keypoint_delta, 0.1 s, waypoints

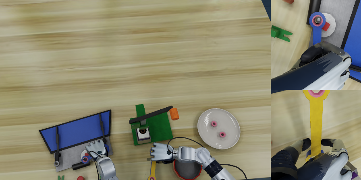R 56 971 134, -29 95 -9, -94 -27 20, 16, tips 10 80 134, 12 108 133, -1 78 86, -15 79 84, -29 84 78. L -171 966 171, -7 100 0, -49 -4 87, 28, tips -6 79 133, -8 120 132, 4 82 83, 18 84 81, 32 88 73. Camera 1030, -2 90 43, 100 2 0

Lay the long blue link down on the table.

R493511492515501527544513516t500500500i500500500 L499498501487496505493500498t500501500i500499500
